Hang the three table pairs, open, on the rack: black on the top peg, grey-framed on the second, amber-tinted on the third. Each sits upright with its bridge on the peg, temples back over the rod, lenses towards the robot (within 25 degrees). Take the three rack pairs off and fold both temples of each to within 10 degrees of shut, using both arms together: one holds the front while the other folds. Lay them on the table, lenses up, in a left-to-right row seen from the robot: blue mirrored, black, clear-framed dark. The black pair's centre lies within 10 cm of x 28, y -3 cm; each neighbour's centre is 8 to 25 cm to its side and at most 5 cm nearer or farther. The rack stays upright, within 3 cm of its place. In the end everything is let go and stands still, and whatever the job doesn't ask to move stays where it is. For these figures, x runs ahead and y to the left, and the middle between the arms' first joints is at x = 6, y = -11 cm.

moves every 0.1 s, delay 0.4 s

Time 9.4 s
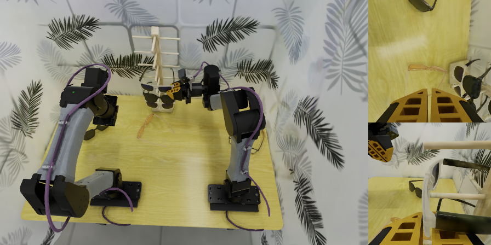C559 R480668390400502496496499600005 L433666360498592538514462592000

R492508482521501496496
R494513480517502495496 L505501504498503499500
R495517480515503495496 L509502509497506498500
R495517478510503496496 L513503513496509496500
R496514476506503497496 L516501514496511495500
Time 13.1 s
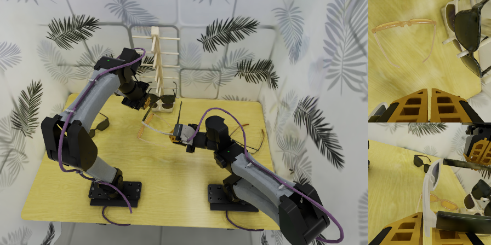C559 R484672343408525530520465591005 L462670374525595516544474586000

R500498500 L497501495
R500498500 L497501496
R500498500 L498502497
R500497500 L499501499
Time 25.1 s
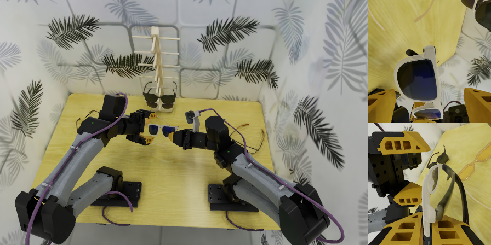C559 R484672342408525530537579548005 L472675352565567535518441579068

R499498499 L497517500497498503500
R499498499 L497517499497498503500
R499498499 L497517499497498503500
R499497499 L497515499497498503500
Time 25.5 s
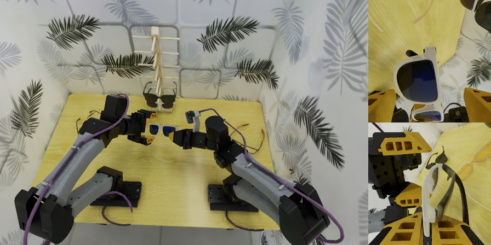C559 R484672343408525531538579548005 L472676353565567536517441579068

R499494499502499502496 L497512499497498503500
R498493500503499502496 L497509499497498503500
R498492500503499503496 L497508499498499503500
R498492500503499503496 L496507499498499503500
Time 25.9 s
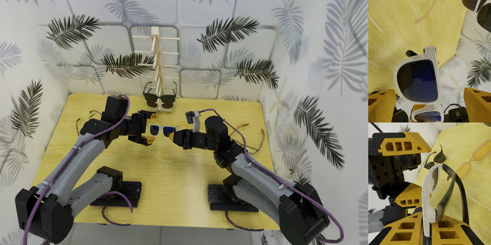C559 R485673343409527531539579546005 L472677353565567536517441579068

R498492500503499503496 L496507499498499503500
R498492500503499503496 L496507499498499503500
R499492500503499503496 L492502496498499503500
R502505501 L490490494
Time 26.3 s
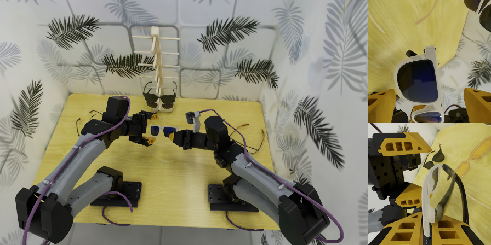C559 R485674343409528531540579546005 L473678353565567536516442580068

R503514501494502496496 L490485492499499498500
R503516502494503495496 L491482491499499497500
R504516503494504495496 L494480490499499496500
R504515503494504495496 L496482489496497494500
R504514503495504496496 L497483488494495492500
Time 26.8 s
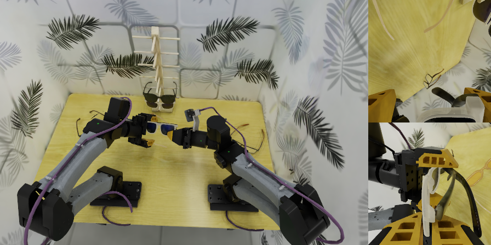C559 R483668342406518528532578554005 L470682353560572535516447583068

R503511503496503496496 L499483490495495492500
R502508503497502497496 L502483491496498492500
R501505501 L504483493498500493500
L504483494499501493500
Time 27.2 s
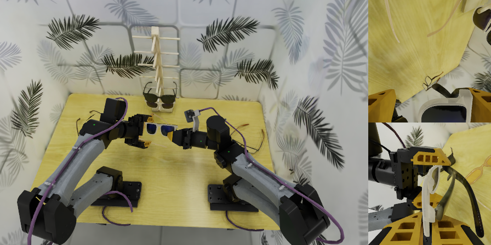C559 R483669342406520528533579552005 L467682351558573535513449585068

R499498499 L504482495500501493500
R500497499 L504482496500501494500
R499496499 L505483497501501494500
R499496499 L504488498501501496500
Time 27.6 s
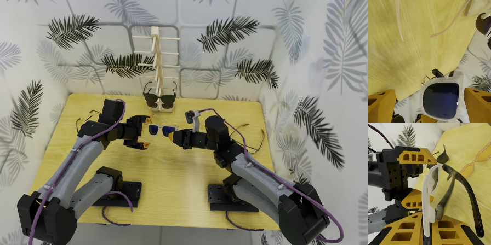C559 R484672343408525530537579548005 L466682350558574535509452587068

R499496499 L502494499
R499496499 L501498499
R499496499
R499497499
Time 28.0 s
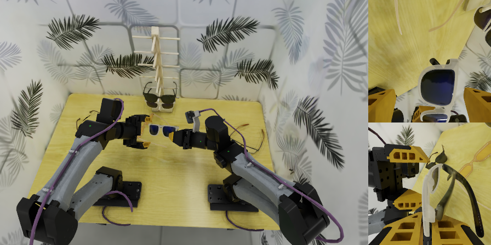C559 R484672343408526531538579548005 L467678349562571534507452587068

R499497499
R499497499
R499497499
R499497499
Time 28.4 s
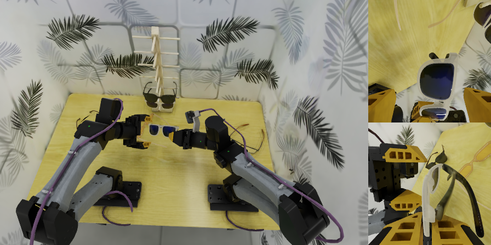C559 R484672343408526531538579548005 L467677349562571534507452588068

R499497499
hold
hold
hold
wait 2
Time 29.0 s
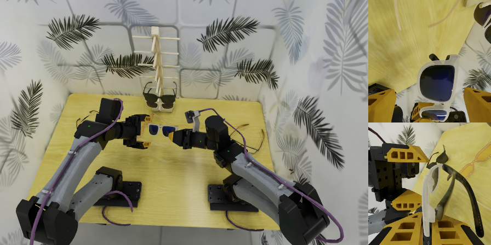C559 R484672343408525530537579548005 L467677349562571534507452588068

L499499503501500500505
L499498505501500500505
L500499506501500500506
L501501507
L504504507
L505506508
L506508508
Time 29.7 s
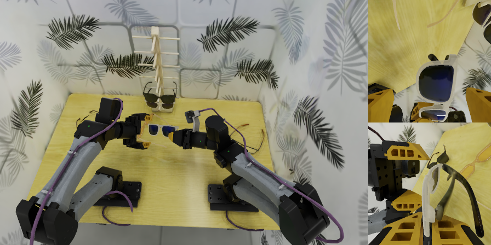C559 R484672343408525530537579549005 L467677349562570534506452587074

L507510508
L507513507
L506516506
L504517505
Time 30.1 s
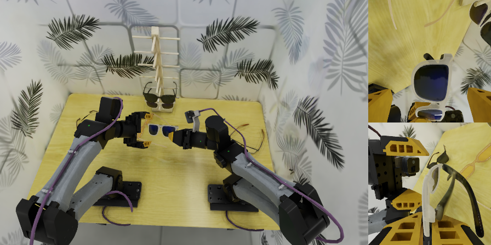C559 R484672343408525530537579549005 L468676350563569535506450587076

L501516504
L500514503
L500514502
L499514501498499503500
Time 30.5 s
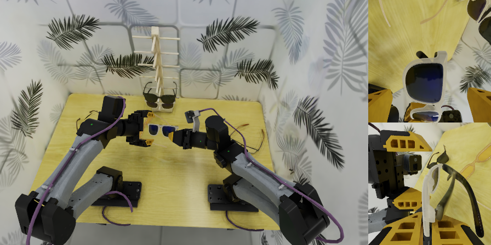C559 R484672343408525530537579549005 L470676352564568536506449586076

L499514501498500503500
L499512501
L500507501
L500502500
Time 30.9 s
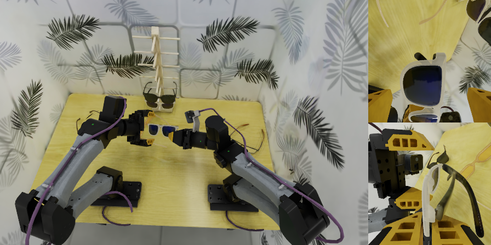C559 R484672343408525530537579549005 L470677352564568536505449586076

hold
hold
hold
L500500499500500500460
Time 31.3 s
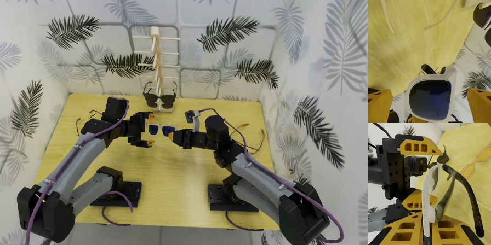C559 R484672343408525530537579549005 L470680353562571535506452587076

L500500500500500500460
L500500500500500500478
L500500500500500499490
L500500500500500500490
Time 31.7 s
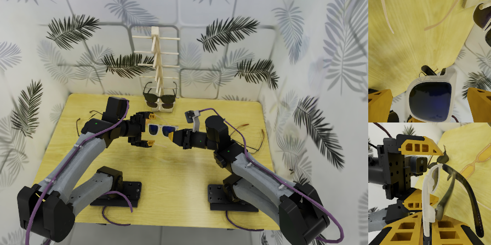C559 R484672343408525530537579549005 L470680353562571535506452587057

L500500500500500500490
hold
hold
hold
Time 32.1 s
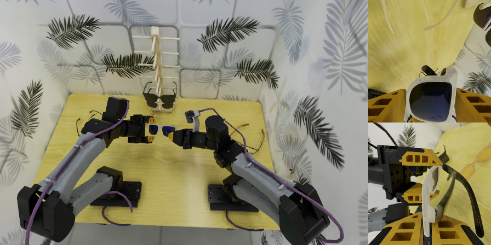C559 R484671343408525530537579549005 L470681353562571535506452587045

hold
R500500500500500500514
R500500500500500500506
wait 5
R514498495
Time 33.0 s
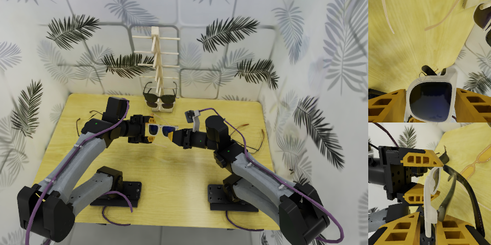C559 R484671343408524530537579549011 L470681353562571534506452587045

R527494490
R535505495
R533521498496497498500
R524539505493495497495
R518550507491493498495
R509543500491492499500
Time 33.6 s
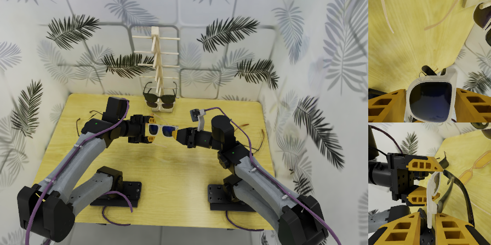C559 R490667343408520535537577552011 L470680353562571534506452587045

R494531497495493500496
R482519496500494501500
R477510494500496501500
R479506493497500500500
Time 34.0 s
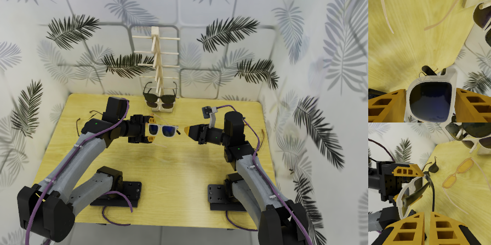C559 R499674350410523536540578549002 L470681353562571535506452587045

R484501492495503499500
R484498490494503499500 L502498499
R490504492492503499500 L504496499501502497490
R495510496491503499500 L505495499501502496490
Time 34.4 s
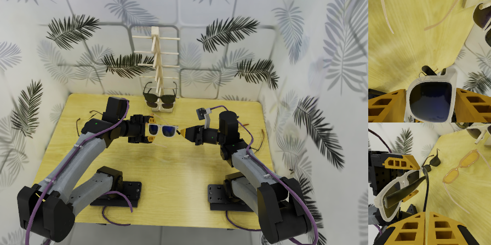C559 R493676349407522529535577554000 L470681353560571535506452587045

R511509490491500499500 L506495499501502496490
R525507486492499499500 L506495499501503496490
R531506482492498499500 L505495499501502496490
R530509482495497496514 L495501499502509502490
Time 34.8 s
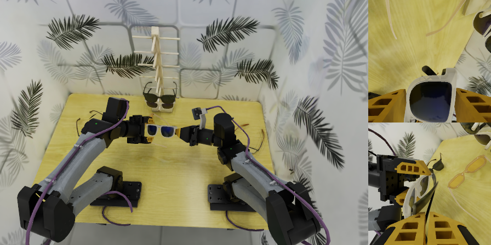C559 R490673348408521533537575555000 L469682353559573535506453588045

R525510479497494493506 L485507500502515507490
R517509480503493490505 L477512500503521511490
R510508482507493488500 L475514498502525513490
R505508483511492486505 L475512494503528513490
